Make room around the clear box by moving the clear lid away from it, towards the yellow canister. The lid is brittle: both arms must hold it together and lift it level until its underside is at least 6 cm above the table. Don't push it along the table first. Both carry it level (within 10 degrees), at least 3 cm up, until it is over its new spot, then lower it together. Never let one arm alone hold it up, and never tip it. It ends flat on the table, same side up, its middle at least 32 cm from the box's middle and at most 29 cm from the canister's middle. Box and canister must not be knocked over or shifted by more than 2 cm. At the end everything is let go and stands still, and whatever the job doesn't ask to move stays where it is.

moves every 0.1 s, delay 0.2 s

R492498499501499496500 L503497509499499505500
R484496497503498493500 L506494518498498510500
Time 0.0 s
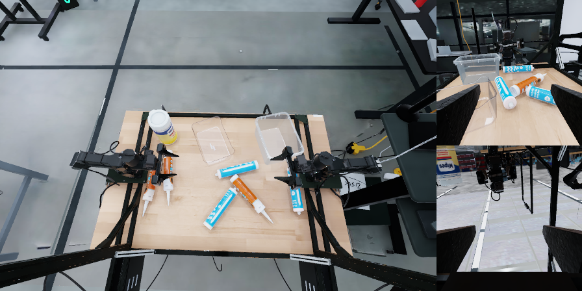C567 R555704308400495495506490401080 L451709315600502495495504400080

R476493498504497490493 L510491526496496515493
R472494499505496487493 L512491530496496518493
R482496500503497492495 L508493520497497511495
R481497502504497491495 L507495520497498512495
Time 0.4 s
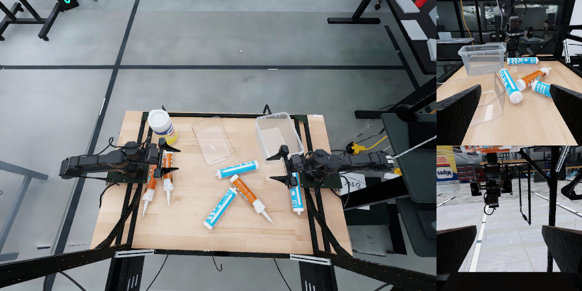C567 R548702308400506492508493401076 L454706322598517499499499400076

R475499505505496488500 L510496527497496516500
R481497504503497492500 L507495521497497511500
R482502506503497491500 L508496518497498511500
R477503510504497488500 L510496527496496516500
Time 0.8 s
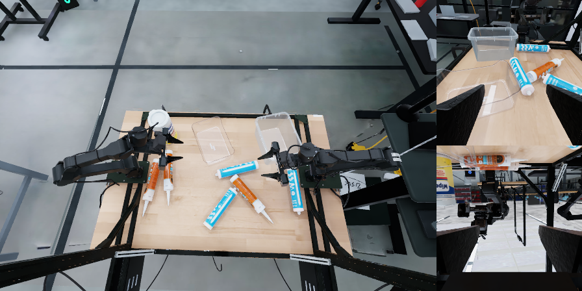C567 R539702309403521488512497401070 L457704332593536502504495400069

R483500508503498492500 L507495521498497511500
R484503508503497492492 L507499521497498512492
R479507513504497488492 L510499528496497516492
R485503511503498492495 L507497521498497511495
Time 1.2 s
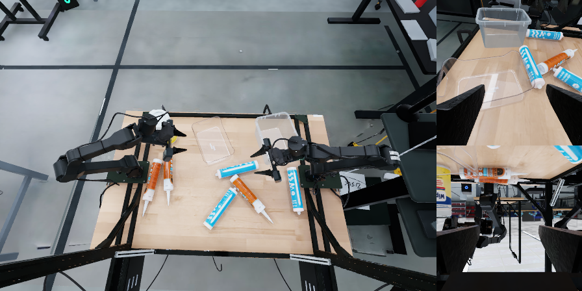C567 R533702312407532485515499401070 L460703340586550505509493401069

R486506510504497491495 L507500521498497512500
R481510515504496488500 L510502528496496516500
R486506512503497492500 L508500522497497511500
R488509512503497492500 L507504521497497512493
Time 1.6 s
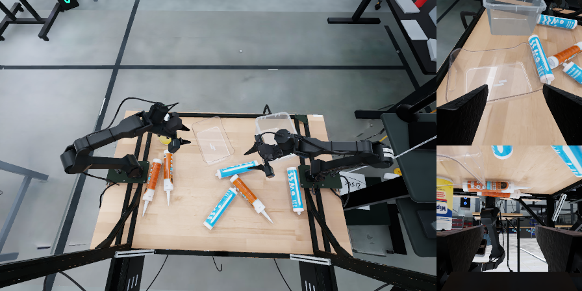C567 R525705317413547484518501402060 L464703350574567505515490402062

R484513516504497488500 L510507527496496516493
R488508512503497491500 L507504520497497511500
R489510512503497491493 L506507520498498511495
R487514516504497489493 L509511525496497515500
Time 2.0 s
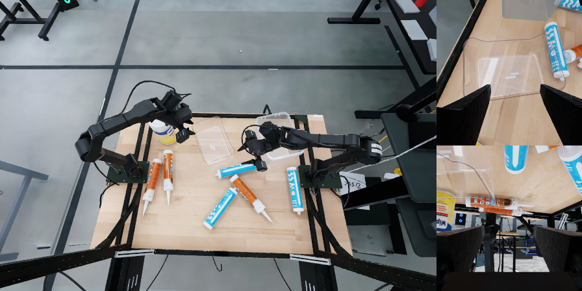C567 R520709323421559483523503403059 L467704359560580505522490403055

R490511513503498492495 L506508520497497512500
R492510510503498493495 L504509517498497510500
R492511511503497492500 L505511516497498510500
R492511511503497492500 L506511517498498511500
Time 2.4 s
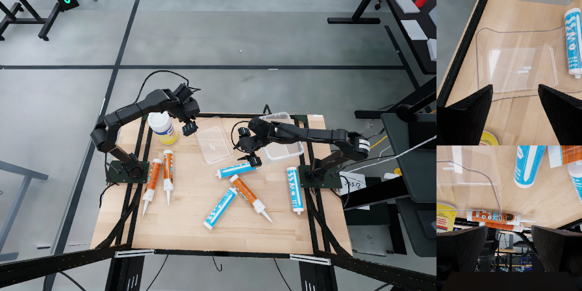C567 R516713328429569483527504404051 L470708367546589504527490404051

R495508508502498495500 L504508512499498508500
R496507507501499496500 L503507509499498506493
R496506506501499496500 L503508508498499506493
R497506505502499496500 L503507507498499505495
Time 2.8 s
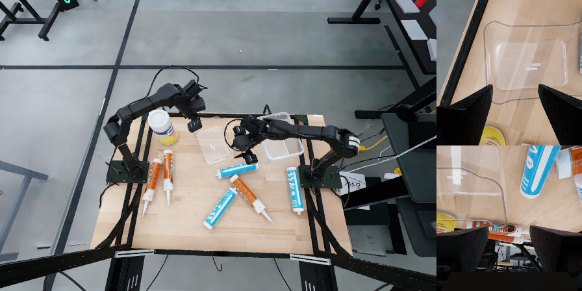C567 R513717332436575483530504405048 L472711373534594503530492405050

R497504504502499497500 L501505506499499504500
R497503504 L501504504499499503500
R498504504500499498500 L501503504
R499504502500499497500 L501504504500499502500
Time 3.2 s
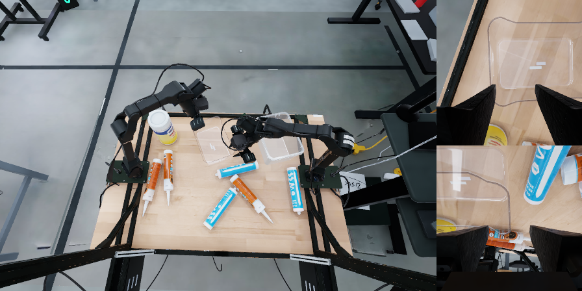C567 R512719333440578484532505405048 L473714375528596502532492406044

R498504502 L501504504500499503500
R498504502501500498500 L501504504499500503500
R499502502 L500502502
hold
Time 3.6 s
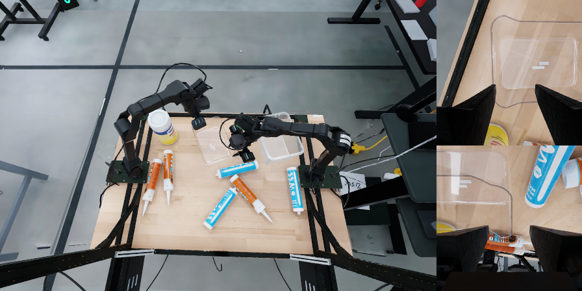C567 R511720335443580483533504406048 L473715377525597501533493406044

hold
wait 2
R497508498 L499509507
R493515496500499500500 L498517514500499501500
R491522495 L498525516
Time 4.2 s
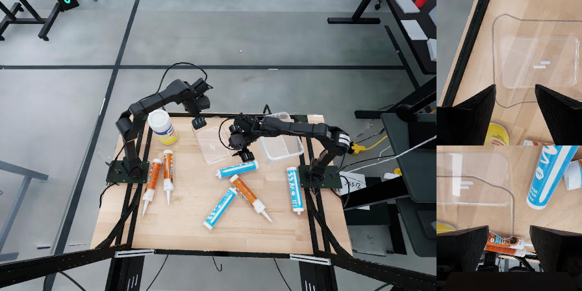C567 R511720335443581484533504406048 L473716378524597501534492406044

R491522496 L499527514
R495514498 L499519508
R495512498 L500516505
R494511498500499500500 L501517504
